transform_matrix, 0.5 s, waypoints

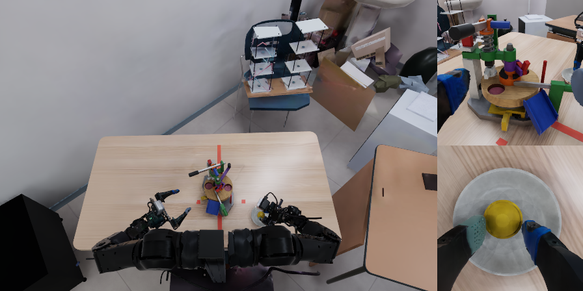R 211 -199 37, 27 44 -86, 84 -54 -1, 34. L 235 139 204, 54 -84 6, -84 -54 -1, 83. Camera -131 -18 1224, 52 1 -86, -2 -100 -2
right matrix: 0.470 0.840 0.271 0.211 0.719 -0.542 0.436 -0.199 0.513 -0.010 -0.858 0.037; gripper: 0.034
left matrix: -0.040 -0.840 0.542 0.235 0.050 -0.543 -0.838 0.139 0.998 -0.006 0.064 0.204; gripper: 0.083

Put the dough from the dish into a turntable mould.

right matrix: 0.468 0.840 0.274 0.210 0.725 -0.542 0.424 -0.203 0.505 0.000 -0.863 0.056; gripper: 0.032
left matrix: -0.040 -0.839 0.542 0.235 0.049 -0.544 -0.838 0.139 0.998 -0.006 0.063 0.204; gripper: 0.084
